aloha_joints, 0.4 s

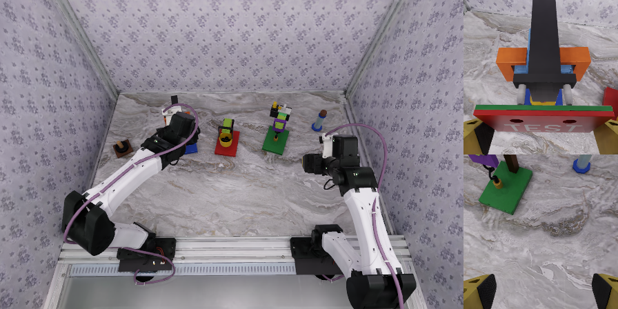R joints 1 50 51 -51 -2 -1, 249 -296 199, 64 3 -77, 4 -100 0, 72. L joints -33 78 63 -30 -32 -28, 365 192 218, 79 16 -60, 19 -98 0, 75. Camera -169 -1 957, 50 0 -86, 0 -100 -1
[-0.574, 1.357, 1.104, -0.528, -0.563, -0.490, 0.81, 0.015, 0.865, 0.891, -0.899, -0.028, -0.026, 0.77]

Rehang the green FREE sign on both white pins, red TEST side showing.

[-0.559, 1.366, 1.102, -0.507, -0.542, -0.475, 0.68, 0.015, 0.865, 0.891, -0.898, -0.028, -0.026, 0.78]
